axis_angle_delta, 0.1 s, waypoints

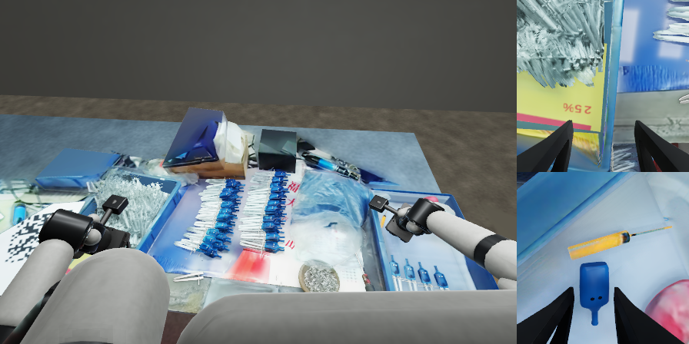R 495 -353 26, 32 -10 -94, 68 -66 30, 34. L 382 451 161, 34 6 -94, -21 -97 -13, 50. Base. Camera 63 58 763, 69 3 -73, 0 -100 -4

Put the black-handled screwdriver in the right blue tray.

right position: 0.0 1.0 2.0; rotation: 0.49 0.71 -0.51 0.4; gripper: 3.5
left position: 0.1 0.0 0.1; rotation: 0.81 -0.48 0.35 0.8
base: -0.1 0.0 0.0
